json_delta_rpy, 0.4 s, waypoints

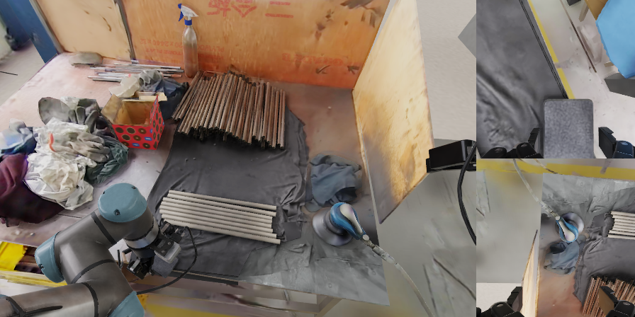R 375 -356 424, 48 2 -88, -4 100 0, 88. L 326 195 15, 1 -1 -100, -91 41 -2, 69. Camera 78 -43 754, 65 7 -76, 10 -99 0

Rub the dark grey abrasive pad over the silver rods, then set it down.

{"left": {"position": {"x": 0.1, "y": 0.0, "z": -13.0}, "rotation": {"roll": 0.1, "pitch": -0.1, "yaw": 0.0}}}
